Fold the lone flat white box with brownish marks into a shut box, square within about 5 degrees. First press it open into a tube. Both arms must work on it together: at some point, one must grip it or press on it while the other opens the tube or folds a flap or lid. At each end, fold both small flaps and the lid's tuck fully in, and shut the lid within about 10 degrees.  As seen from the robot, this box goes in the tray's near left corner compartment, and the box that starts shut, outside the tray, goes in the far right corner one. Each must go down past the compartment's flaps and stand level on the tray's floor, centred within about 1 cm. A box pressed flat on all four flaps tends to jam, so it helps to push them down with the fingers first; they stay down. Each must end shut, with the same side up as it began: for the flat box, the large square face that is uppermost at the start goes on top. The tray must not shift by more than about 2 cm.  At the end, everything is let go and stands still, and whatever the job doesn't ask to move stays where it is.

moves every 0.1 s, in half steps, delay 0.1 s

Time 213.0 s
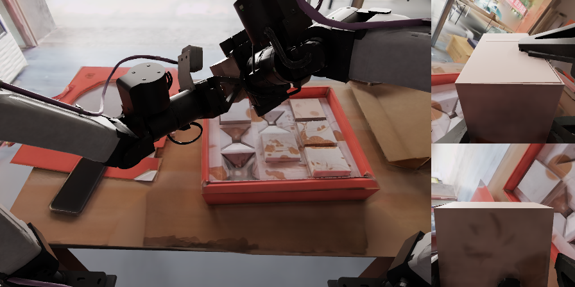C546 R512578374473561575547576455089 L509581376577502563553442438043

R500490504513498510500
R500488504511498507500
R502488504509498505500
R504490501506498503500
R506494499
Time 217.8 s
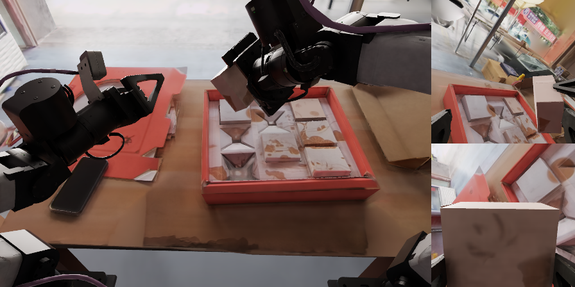C546 R513582373468566568566567466081 L464575370551500586570442458089

R499546488486472467500 L404508520496468502500
R499548488486472467500 L407508517496470502500
R501548488486472469500 L409506517498474502500
R502552486486472469500 L413506515498476502500
R502554484486472469500 L415508514500478500500
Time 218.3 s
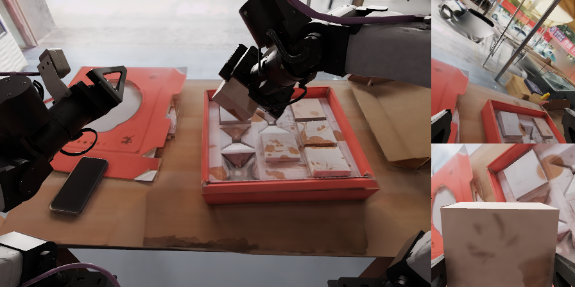C546 R513587372471575559581553474081 L444576376531502595578442476089

R500552482486472469500 L419506512500478500500
R500554480486472469500 L419504512502478500500
R499556476486472467500 L419498514502478502500
R501558474486474469500 L419496514504480501500
R499560472486474469500 L417492514506480501500
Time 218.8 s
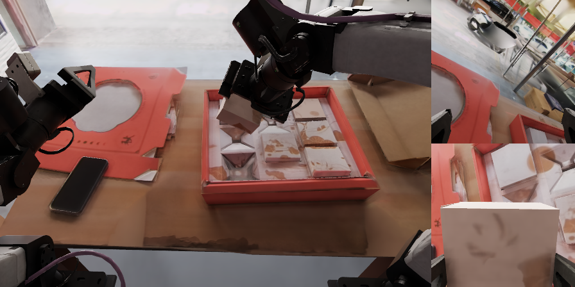C546 R514593370476583551592537484081 L426579379513505599581442492089

R496562468486472467500 L417486514508480501500
R496562466486472467500 L421482516510480503500
R498568464485470464500 L451474510510488503500
R499572462485468462500 L476466505512494503500
R502558469488476469500 L494460501515500504500
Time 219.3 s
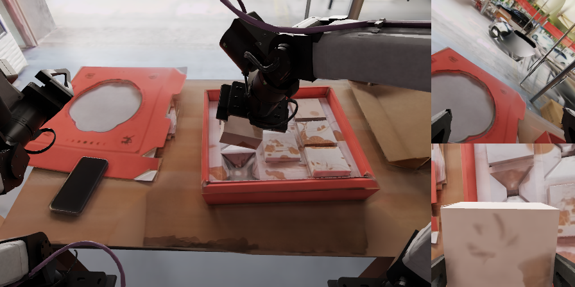C546 R513602365483589541598520498081 L413583382501508600581441503089

R506558481491484477500 L496460499513500504500
R509554491496492484500 L494464499512498503500
R509560493497496488500 L494466499510498503500
R509558493497498490500 L494468499510498503500
R505554493497500490500 L496474499508498503500
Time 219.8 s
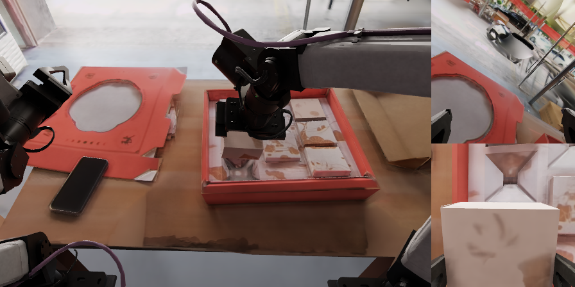C546 R513608363486591538599513504081 L412580382501504600581442501089

R503550496497500492500 L498484500
R503550496497500492500 L500494500
R505552493497500492500
R505552493497500492500
R505550493497500492500
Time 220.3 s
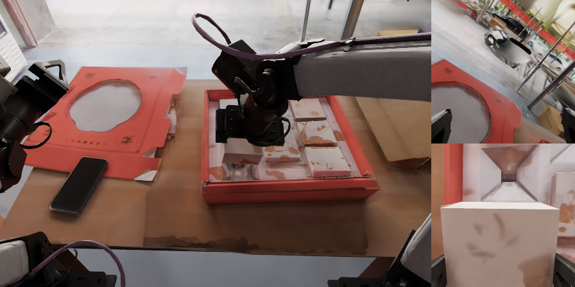C546 R513612363486591539599513505081 L412578382501501600582442500089

R505548493497500492500
R507542491497500492500
R507536491497500492500
R507532491497500492500
R507532491497500492500
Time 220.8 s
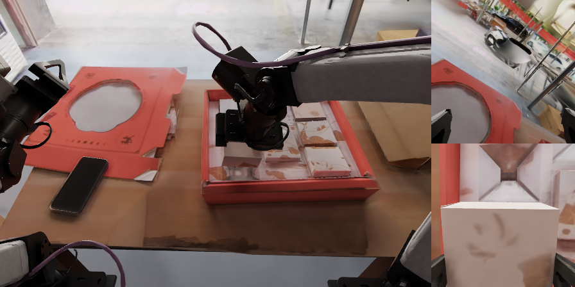C546 R513614363486591539599514505081 L412578382501501600582442500089

R509532491497500490500
R509532489495500491500
R509528491495500493500
R505518493
R504508498
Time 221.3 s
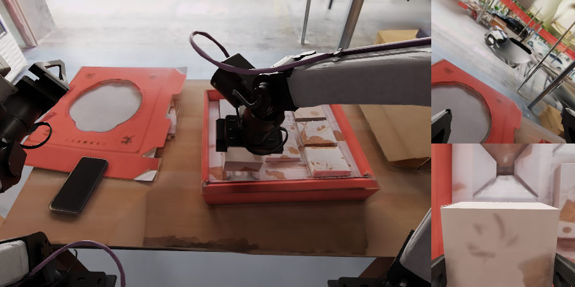C546 R514618362489592537599510505081 L412578382501501600582442500089

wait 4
R498502498
R494504499
R492506497
R492508497
R494510499
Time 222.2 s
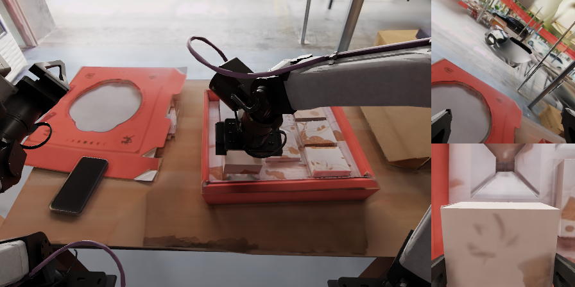C546 R513619362489592537599510505081 L412578382501502600582442500089

R496512500
R498516502
R500516502
R500512500
R502508500
